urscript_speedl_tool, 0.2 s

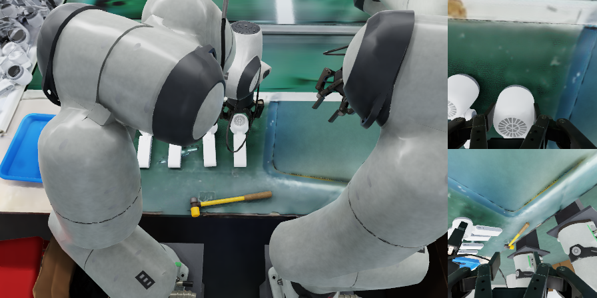R 253 687 471, -52 72 -46, 60 -7 -79, 53. L 36 847 542, 0 100 -9, 100 0 3, 59. Camera 907, -1 88 47, 100 2 0

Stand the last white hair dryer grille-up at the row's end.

speedl(in_tool([0.050, 0.072, -0.054, -0.19, 0.91, -1.33]), a=5) # right
rq_move(99) # right
speedl(in_tool([0.000, -0.001, -0.005, -0.01, 0.00, -0.01]), a=5) # left
rq_move(202) # left
